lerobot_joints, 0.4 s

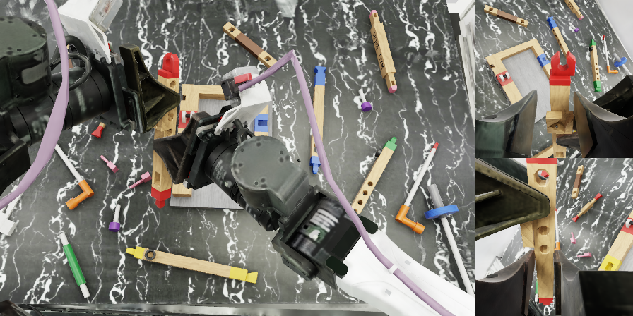R joints 54 81 60 7 6 39, 273 65 280, 67 71 -23, 49 -64 -59, 20. L joints -27 76 79 -28 15 -21, 322 76 326, 65 -63 -42, -48 -78 41, 38. Camera 61 -27 803, 34 0 -94, 4 -100 2
{"right_j1.pos": 53.6, "right_j2.pos": 80.6, "right_j3.pos": 60.0, "right_j4.pos": 7.5, "right_j5.pos": 6.0, "right_j6.pos": 38.5, "right_grip.pos": 22, "left_j1.pos": -26.8, "left_j2.pos": 75.6, "left_j3.pos": 78.6, "left_j4.pos": -28.4, "left_j5.pos": 15.4, "left_j6.pos": -20.6, "left_grip.pos": 42}

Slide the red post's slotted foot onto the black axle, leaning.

{"right_j1.pos": 53.4, "right_j2.pos": 80.4, "right_j3.pos": 60.0, "right_j4.pos": 7.3, "right_j5.pos": 5.7, "right_j6.pos": 38.5, "right_grip.pos": 8, "left_j1.pos": -26.9, "left_j2.pos": 76.0, "left_j3.pos": 79.7, "left_j4.pos": -27.6, "left_j5.pos": 15.7, "left_j6.pos": -20.2, "left_grip.pos": 42}
